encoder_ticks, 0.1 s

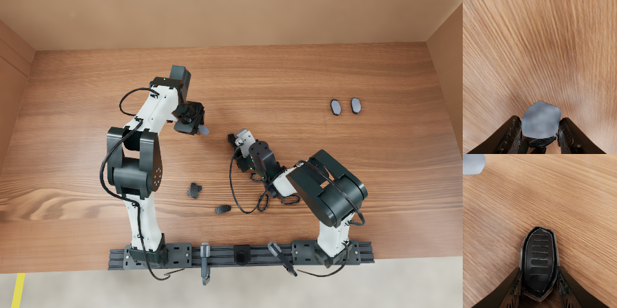R joints 37 114 33 48 0 -1, 352 3 13, 69 50 -52, 59 -81 0, 30. L joints -10 125 96 -60 17 -80, 404 132 55, -3 -27 -96, 95 -32 6, 24. Camera 19 0 903, 32 3 -95, -2 -100 -4
2465,3347,2428,2596,2051,2036,30,1931,3475,3136,1369,2246,1133,24

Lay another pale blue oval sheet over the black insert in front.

2464,3346,2429,2586,2049,2036,25,1845,3544,3248,1289,2237,1349,20
